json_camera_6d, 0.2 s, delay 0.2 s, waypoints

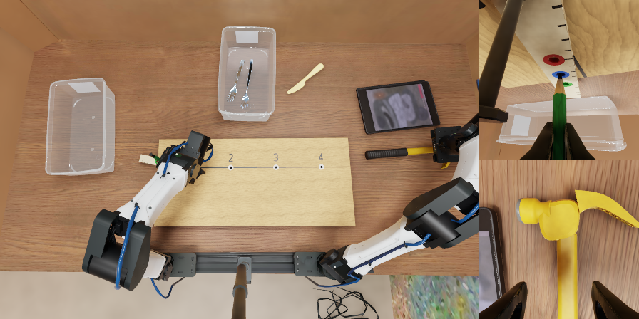R 623 -41 866, 26 1 97, 8 100 -4, 49. L -244 4 861, -62 -13 77, -40 90 -17, 10. Camera 919, -2 -20 -98
{"right": {"position": [0.623, -0.041, 0.866], "rotation": [0.964, -0.086, -0.253, 0.080, 0.996, -0.035], "gripper": 0.049}, "left": {"position": [-0.244, 0.004, 0.861], "rotation": [0.674, 0.413, 0.613, -0.396, 0.902, -0.173], "gripper": 0.010}}

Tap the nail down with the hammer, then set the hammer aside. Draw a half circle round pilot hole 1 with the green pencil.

{"right": {"position": [0.619, -0.041, 0.864], "rotation": [0.962, -0.096, -0.255, 0.091, 0.995, -0.032], "gripper": 0.050}, "left": {"position": [-0.245, 0.005, 0.861], "rotation": [0.667, 0.418, 0.617, -0.396, 0.900, -0.181], "gripper": 0.000}}
